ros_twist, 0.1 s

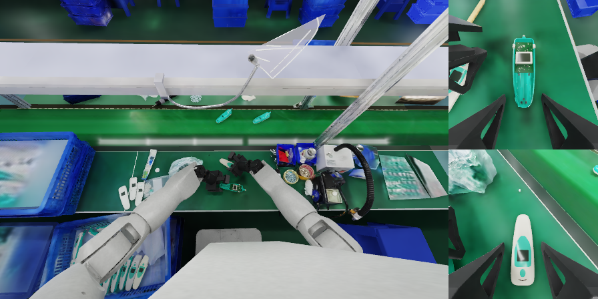R 522 -4 24, 38 60 -71, 85 -53 1, 66. L 400 53 24, -11 -56 -82, -98 18 1, 63. Base. Camera 159 59 963, 44 -2 -90, -2 -100 2

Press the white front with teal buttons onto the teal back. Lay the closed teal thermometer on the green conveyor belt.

right_twist: {linear: {x: -0.016, y: 0.005, z: -0.042}, angular: {x: 0.00, y: 0.00, z: 0.00}}
right_gripper: {position: 0.062}
left_twist: {linear: {x: 0.008, y: 0.015, z: -0.029}, angular: {x: 0.02, y: 0.04, z: 0.03}}
left_gripper: {position: 0.058}
cmd_vel: {linear: {x: 0.000, y: 0.000}, angular: {z: 0.00}}
